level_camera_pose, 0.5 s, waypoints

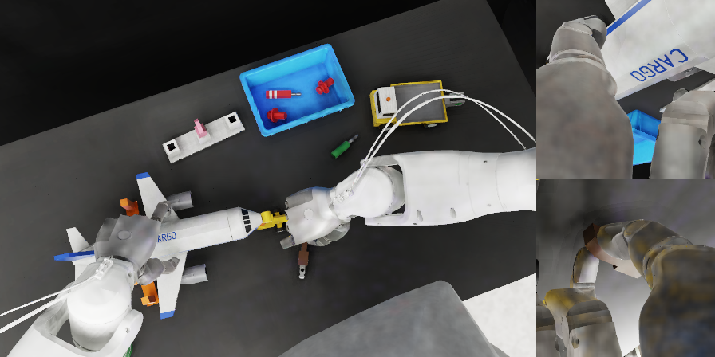R 69 981 79, -2 98 -18, 100 1 -6, 8, tips -37 -91 190, -35 -104 190, -19 -80 96, 0 -82 92, 20 -87 81. L -180 882 75, 13 99 2, -21 0 98, 73, tips -53 61 200, -52 145 200, -17 78 100, 1 80 93, 21 83 84. Camera 998, 0 98 20, 100 0 0
R517745270498598482600501494008t500500500i500500500m500500500r500500500l500500500 L455721269513599502479500598073t500500500i500500500m500500500r500500500l500500500

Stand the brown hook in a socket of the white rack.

R510734264474585454591506459000 L455721269513599502479500598075t500501500i500499500
